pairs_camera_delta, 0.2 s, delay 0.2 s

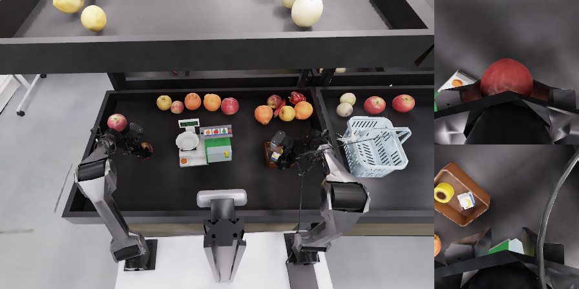R 261 62 999, -24 35 90, -60 68 -43, 43. L -337 25 1133, 29 22 93, -79 -49 36, 72. Camera 1084, -2 -54 -84

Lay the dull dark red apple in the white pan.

R: position x=+0 y=+0 z=+0 rotation rx=+0.1 ry=+0.1 rz=+0.0 grip=+1 | L: position x=+74 y=-49 z=-26 rotation rx=+0.7 ry=+0.3 rz=-0.4 grip=-41
